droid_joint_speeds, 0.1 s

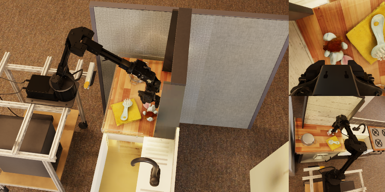R joints -7 23 5 3 63 98, 363 -37 69, 3 3 -100, -97 26 -3, 42. Camera 449 -798 1209, -8 57 -82, 99 15 0

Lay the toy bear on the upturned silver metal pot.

[0.01, 0.00, 0.01, -0.04, -0.02, 0.04, 0.26]
